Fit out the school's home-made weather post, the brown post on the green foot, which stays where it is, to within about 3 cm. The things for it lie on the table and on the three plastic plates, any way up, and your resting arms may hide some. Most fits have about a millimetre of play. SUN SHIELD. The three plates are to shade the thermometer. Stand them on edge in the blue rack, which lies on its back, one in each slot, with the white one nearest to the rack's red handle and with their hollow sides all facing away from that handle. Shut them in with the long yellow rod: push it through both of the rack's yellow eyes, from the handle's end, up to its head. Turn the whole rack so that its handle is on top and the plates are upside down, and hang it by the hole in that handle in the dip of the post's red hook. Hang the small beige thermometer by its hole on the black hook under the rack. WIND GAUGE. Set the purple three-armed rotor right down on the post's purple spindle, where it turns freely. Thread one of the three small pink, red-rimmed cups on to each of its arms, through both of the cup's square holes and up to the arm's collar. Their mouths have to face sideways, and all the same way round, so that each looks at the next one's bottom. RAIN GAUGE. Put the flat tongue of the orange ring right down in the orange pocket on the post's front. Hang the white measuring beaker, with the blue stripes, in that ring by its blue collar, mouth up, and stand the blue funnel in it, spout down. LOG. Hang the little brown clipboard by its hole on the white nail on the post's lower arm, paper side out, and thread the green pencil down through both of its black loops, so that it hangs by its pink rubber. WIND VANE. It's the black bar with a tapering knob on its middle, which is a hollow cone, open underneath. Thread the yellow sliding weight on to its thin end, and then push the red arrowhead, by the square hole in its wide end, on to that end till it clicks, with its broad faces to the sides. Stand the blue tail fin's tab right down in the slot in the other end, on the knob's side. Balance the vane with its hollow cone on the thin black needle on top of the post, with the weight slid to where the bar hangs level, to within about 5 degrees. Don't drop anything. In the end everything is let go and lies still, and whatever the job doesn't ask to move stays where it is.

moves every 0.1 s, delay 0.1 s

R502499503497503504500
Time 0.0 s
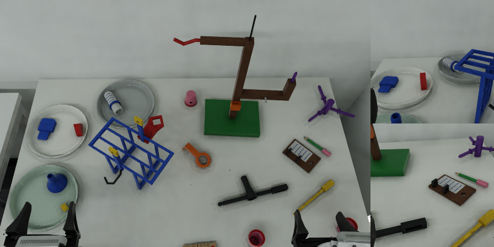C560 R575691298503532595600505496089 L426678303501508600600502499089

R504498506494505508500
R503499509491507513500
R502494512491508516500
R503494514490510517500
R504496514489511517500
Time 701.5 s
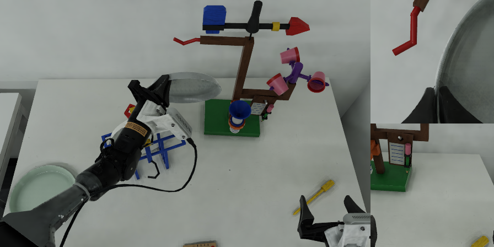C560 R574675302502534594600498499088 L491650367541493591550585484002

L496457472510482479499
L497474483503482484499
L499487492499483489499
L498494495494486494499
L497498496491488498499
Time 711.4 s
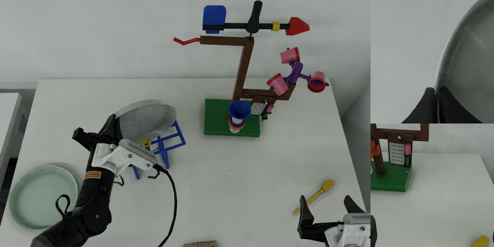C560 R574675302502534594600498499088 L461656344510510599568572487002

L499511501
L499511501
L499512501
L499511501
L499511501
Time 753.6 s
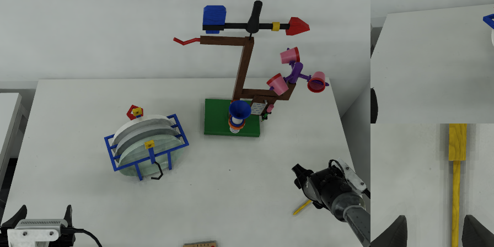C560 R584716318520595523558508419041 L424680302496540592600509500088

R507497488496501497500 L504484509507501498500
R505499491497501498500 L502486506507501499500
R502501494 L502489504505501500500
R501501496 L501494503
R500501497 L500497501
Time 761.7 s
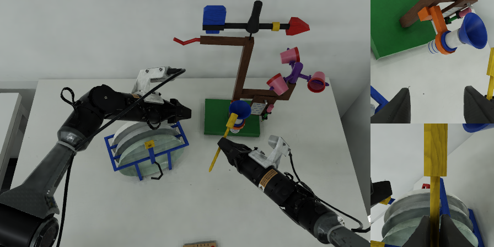C560 R521678339439526575548587509006 L501671354573563526568439459038

R478467504503497523495 L515472485494506485500
R479467504503497523495 L513471485494506485500
R481467504503497522495 L513470484494506486500
R484467503504497520495 L511469483495506487500
R485467503505497519495 L511468481495506487500
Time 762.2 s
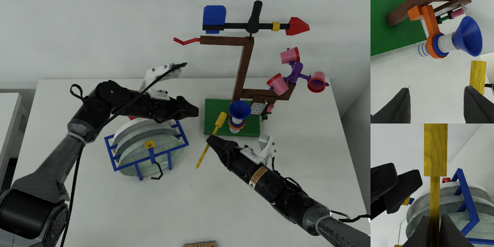C560 R514678340433520572531595503006 L505674356578560520563431463038

R486467502505498518495 L511467480495506487500
R489467502506498516495 L509465479496506488500
R491470502505498516495 L509463479496505487500
R491472502504498517495 L509461480496505485500
R492472501505498515495 L508461479496505486500
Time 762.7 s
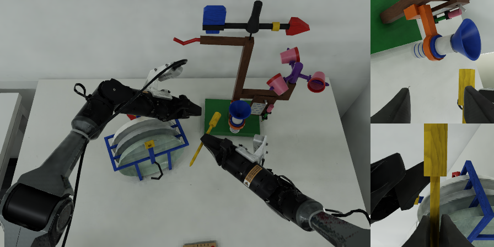C560 R510678341431516570520598497006 L507675357580557518560427467038

R494470501507499513495 L507461479498505487500
R496468501509499511495 L506461478499505489500
R496467501509499510495 L506461478500506490500
R497468500509499510495 L505462477500506490500
R497468500509499510495 L505462477500506490500
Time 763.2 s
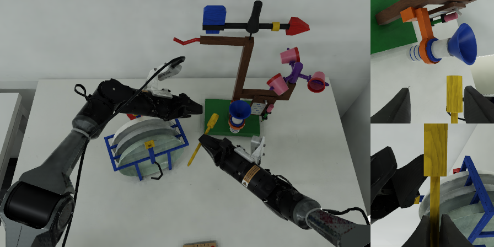C560 R509678341430515570516599495006 L508674358582555517557424469038

R497471500508500508495 L505465479500506491500
R498477500507500506495 L504473483500504493500
R499484499505499504495 L503485488499503496500
R499490498504499502495 L501495494
R500495499 L500500498
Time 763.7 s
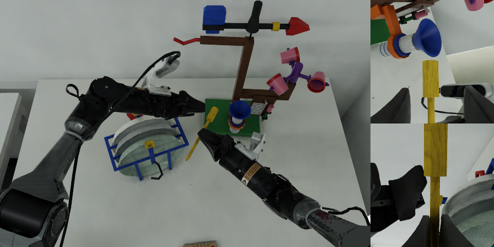C560 R509672342429505571509600501006 L509665353587548514550420467038

L500502500
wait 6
L508505500501500500500
L516508500
L519510501502501501500
L521512502
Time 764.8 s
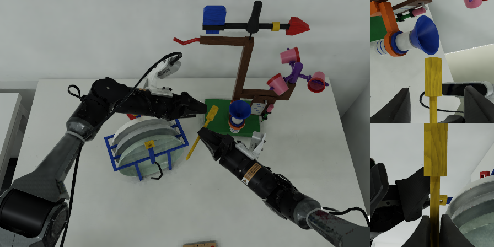C560 R509671342429504570508600503006 L511666352587548513549419467038

L518509503
L515506504502500500500
L513503504
L509500503
L509499503
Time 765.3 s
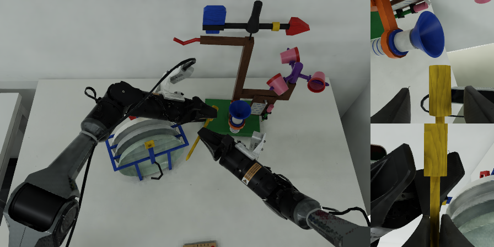C560 R509671342429504570509600503006 L517671352587549511550419468038

L509499503
L510500504
L509500503
L506498502
L503497501
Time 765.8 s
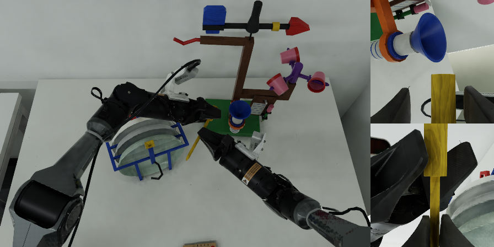C560 R509671342429504570509600503006 L519672353587549511550419468038

L502495501
L502496501
L501496501
L501496501
L502496501
L501496501
L501496500
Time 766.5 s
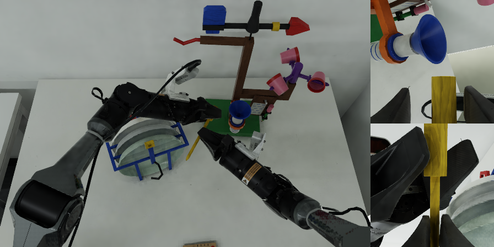C560 R509671342429504570509600503006 L519672353587548512550420467038

L501497500
L501497500
L500497500
hold
hold
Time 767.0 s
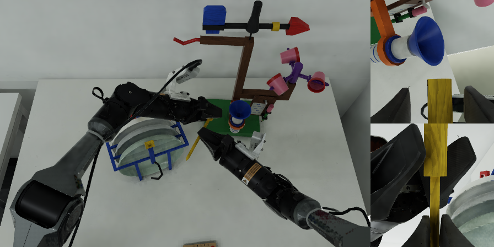C560 R509671342429504570509600503006 L520672354587548512549420466038

hold
L500499500500501500470
L500500500500501500470
L500500499499500500484
L499502500499500501493
L499502500499500501493
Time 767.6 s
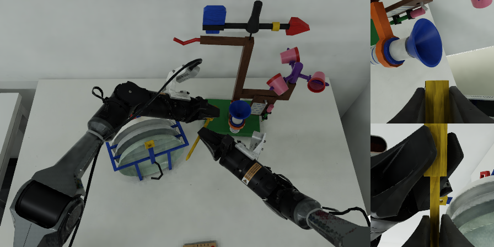C560 R509670342429504570509600503006 L520671354587548513549420466016

L499502500499500500493
hold
hold
R500500500500500500518
R500501500500500500518
R500500500500500500514
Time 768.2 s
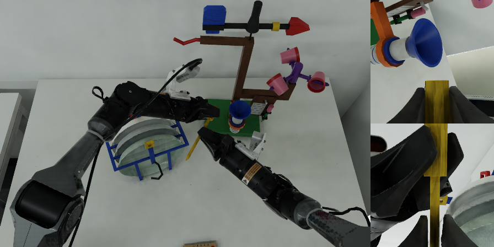C560 R509670342429504570509600503015 L520671354587548513549420466016

hold
hold
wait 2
R507500494
R513499490
R515499487
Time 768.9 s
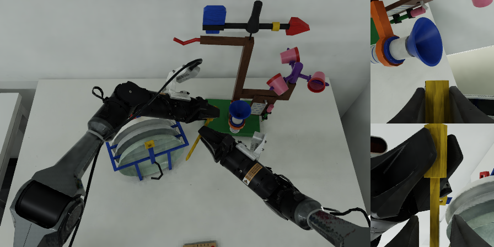C560 R510671341429504571509600503023 L520671354587548512549420466016

R510498491
R507498491
R507499492
R508499492
R507500492
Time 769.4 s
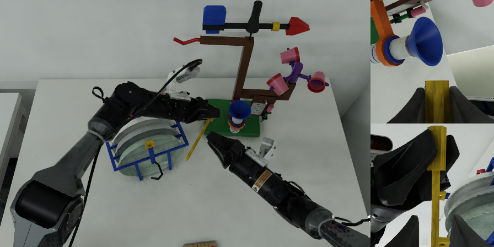C560 R514670337429504571509600504023 L520671354587548512549420466016

R506500493
R506501493
R506501493
R504501495
R502501497
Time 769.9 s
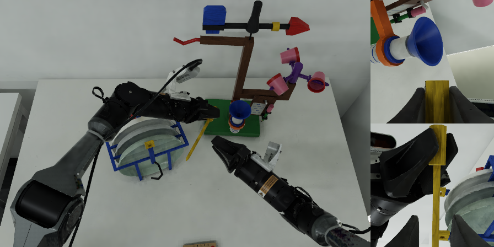C560 R516670334429504570509600504023 L520671354587548512549420466016

R501502499
R501502500
R501502500
R500502500
R500502500
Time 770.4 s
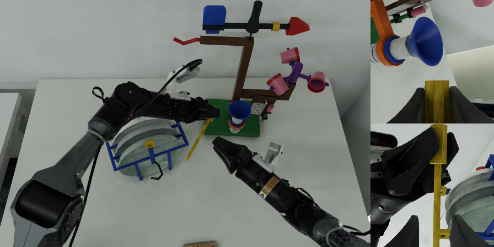C560 R517669334429503570509600504023 L520671354587548512549420466016

hold
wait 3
R506504500500503496500 L492491508507498500490
R511506500502506491500 L483482515513497500490
R516506498504507487500 L476476525518494498490
R518504496505507485500 L471471532520492497490
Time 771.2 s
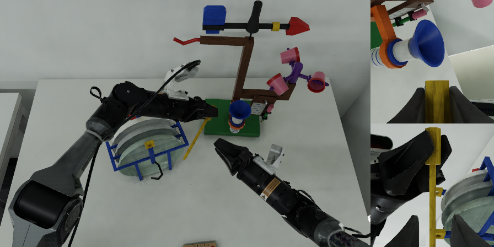C560 R518671333431506572513599505023 L518670355587547515549422461016

R513503497504505489500 L478477527515492497490
R513503497504505489505 L478483529510491497490
R513503497504505489505 L478486532506489496490
R515503497504505488500 L474486538505487496490
R511503498502504491500 L480489531504489497490
